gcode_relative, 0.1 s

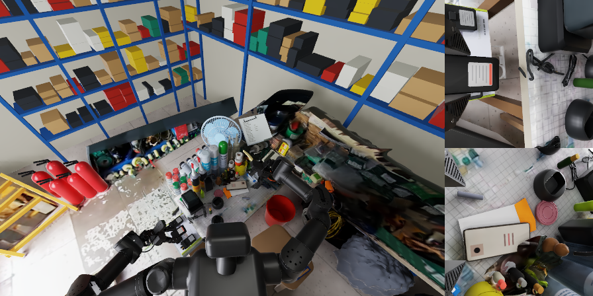R 552 -221 136, 4 44 -90, 100 -7 0, 95. L 283 297 -9, 33 -53 -78, -85 -53 0, 53. Camera -104 25 1255, 66 -4 -75, -6 -100 0

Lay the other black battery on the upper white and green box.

T1 G91 G1 X0.0 Y0.0 Z0.0 A0.0 B0.0 C0.0 S95.1
T2 G91 G1 X9.3 Y-2.3 Z-13.1 A0.0 B-0.3 C0.6 S11.1
